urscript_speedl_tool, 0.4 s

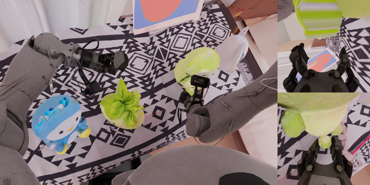R 449 824 225, 18 69 70, 98 -8 -18, 40. L 123 701 262, 98 19 -9, -19 98 1, 106. Camera 856, 25 94 24, 97 -26 0

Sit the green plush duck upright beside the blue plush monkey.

speedl(in_tool([0.018, -0.001, 0.040, -0.01, 0.03, 0.02]), a=5) # right
rq_move(255) # right
speedl(in_tool([0.000, 0.000, 0.000, 0.00, 0.00, 0.00]), a=5) # left
rq_move(32) # left
